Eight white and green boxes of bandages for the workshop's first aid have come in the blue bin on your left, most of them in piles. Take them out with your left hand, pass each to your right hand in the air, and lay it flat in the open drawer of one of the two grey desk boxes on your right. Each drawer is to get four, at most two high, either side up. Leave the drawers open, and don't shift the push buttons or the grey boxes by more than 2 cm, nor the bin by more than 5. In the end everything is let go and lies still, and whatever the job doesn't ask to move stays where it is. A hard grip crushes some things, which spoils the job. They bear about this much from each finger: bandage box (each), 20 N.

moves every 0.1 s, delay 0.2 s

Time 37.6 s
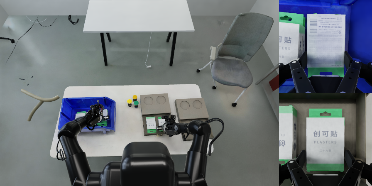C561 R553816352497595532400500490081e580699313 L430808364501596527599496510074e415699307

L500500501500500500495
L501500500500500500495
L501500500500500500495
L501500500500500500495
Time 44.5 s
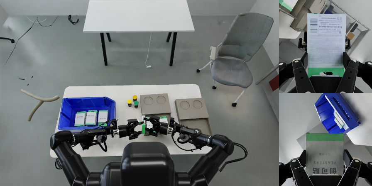C561 R508758341406517529502417556075e608707295 L512753332596514523498418558069e404708299

R500500499500499500495
R500500499500499500495
R500500500500500500495
R500501500500500500507
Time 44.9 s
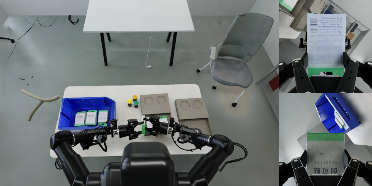C561 R508758341405516528502417556072e608707295 L512753332596514523498418558069e404708299

hold
L500500500500500500519
L500500500500500500519
R510499497 L488499498500501500514
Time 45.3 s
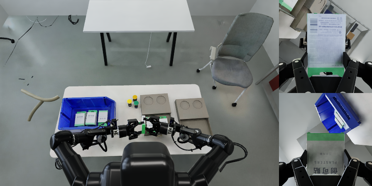C561 R508758341405516528502417556072e608706295 L512753332596514523498418558071e403708299

R519498495 L477498496
R526501497501500497500 L470501501501500505500
R526503498502499495500 L470504504502501508500
R526507502502498492500 L470504509504502510500
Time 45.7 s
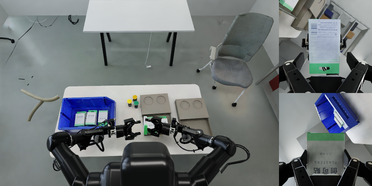C561 R512758339405517527501417556072e610705293 L507753331597515522500418557088e401706297

R525510505503498491500 L471507513504502511500
R524510506504498490500 L471507515504502511500
R524511505504497490500 L471507514504502511500
R524510506504497490500 L471506514505502512500
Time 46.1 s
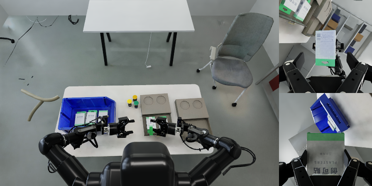C561 R522761339407526524490416553072e612701290 L496755334594527519513417554088e396699293

R524511506503498490500 L472506514505503512500
R524511506503498490500 L472506514505503511500
R524511506504497490500 L471507514505502511500
R524510506504497491500 L471507513504502512495
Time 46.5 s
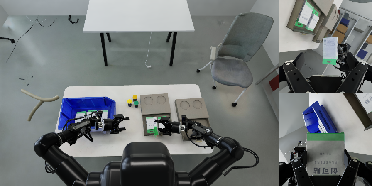C561 R530766341410538521476416548072e613699289 L485758339590541517528417548088e395693291

R524510506503497491500 L472507513504503512495
R524511506503497490500 L472506513505503511495
R524511506504498490500 L471507513505502511500
R524510505504498490500 L471507513504502512500
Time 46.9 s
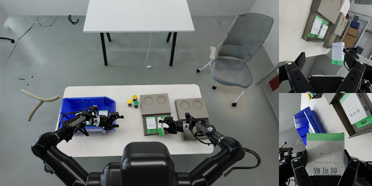C561 R539771342415549519462418542072e614697288 L474760344583554516544420541083e395690290

R524511505504497490500 L472507513504502512500
R523510506504497490500 L472506513504503511500
R523510506503498491500 L472507512504503511500
R523510505503497491500 L472507513504503512500
